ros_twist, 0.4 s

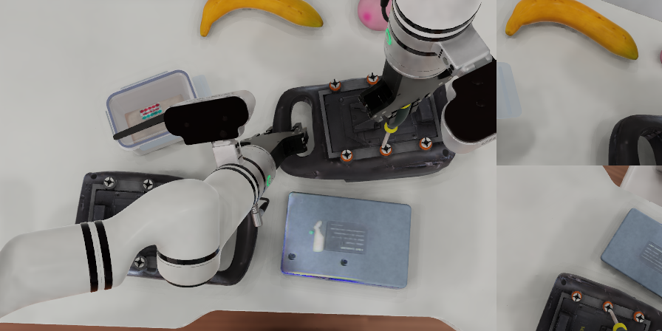R 361 -105 236, 1 -6 -100, -46 89 -6, 20. L 398 15 42, 58 -26 -77, 2 -94 33, 34. Camera 139 9 800, 27 7 -96, 2 -100 -7

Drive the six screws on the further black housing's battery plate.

right_twist: {linear: {x: -0.001, y: -0.002, z: -0.025}, angular: {x: 0.01, y: 0.00, z: -0.10}}
right_gripper: {position: 0.000}
left_twist: {linear: {x: 0.000, y: 0.000, z: 0.000}, angular: {x: 0.00, y: 0.00, z: 0.00}}
left_gripper: {position: 0.000}
